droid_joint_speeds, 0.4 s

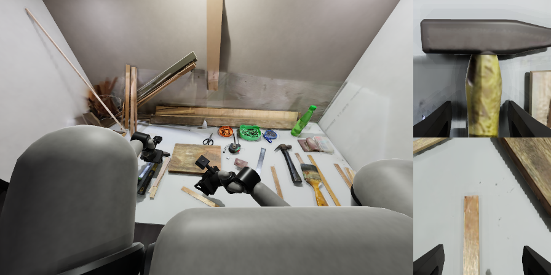R joints 14 28 -43 -132 -5 58 -22, 352 91 96, 25 67 -70, 85 -50 -18, 57. L joints -16 34 -15 -76 22 60 -17, 521 342 15, 25 -5 -97, -19 -98 0, 43. Torso joints 708. Base. Camera 65 62 672, 70 0 -72, 0 -100 0

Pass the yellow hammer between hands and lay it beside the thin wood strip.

[0.27, 0.10, 0.85, -0.05, 0.86, -0.34, -0.61, 0.35, 0.00, 0.00, 0.00, 0.01, -0.01, -0.02, -0.01, 1.00, 0.000, 0.000, 0.000, 0.002]
